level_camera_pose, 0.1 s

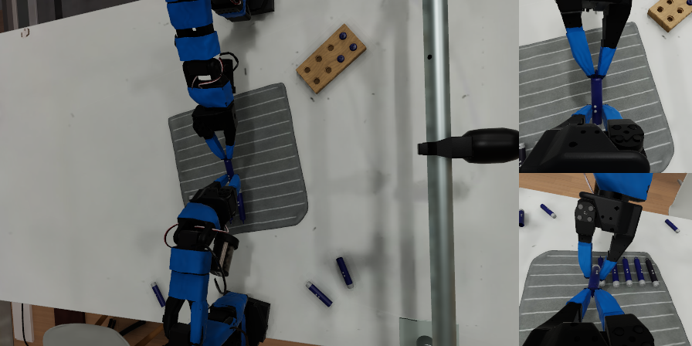R -276 553 -8, -3 52 -85, -98 -18 -8, 5. L -254 576 -52, 1 87 50, 100 0 -2, 11. Camera 665, -34 94 -7, 94 34 0
R431638248497552415402482492005 L437644237501587550600500498011

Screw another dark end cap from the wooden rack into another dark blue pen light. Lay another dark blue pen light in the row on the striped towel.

R431639249497552414400494500000 L436644237501587549600500498000
